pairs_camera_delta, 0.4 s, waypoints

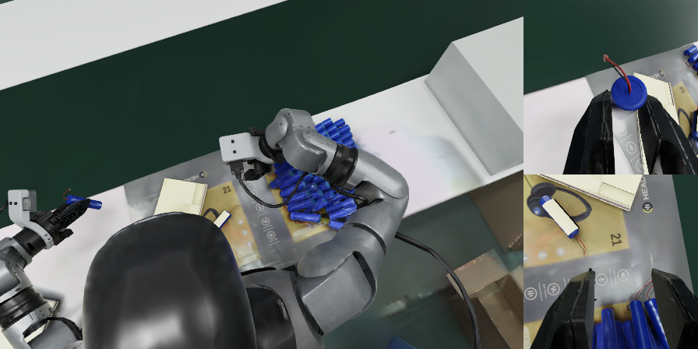R -36 -13 689, -50 36 79, -20 -93 31, 39. L -364 57 680, 43 -55 72, 85 -3 -53, 18. Camera 764, -2 -37 -93

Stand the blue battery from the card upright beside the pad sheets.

R: position x=+61 y=-1 z=+27 rotation rx=+1.3 ry=+14.8 rz=-8.0 grip=+1 | L: position x=-65 y=+39 z=+27 rotation rx=-3.9 ry=-19.2 rz=+3.5 grip=-18
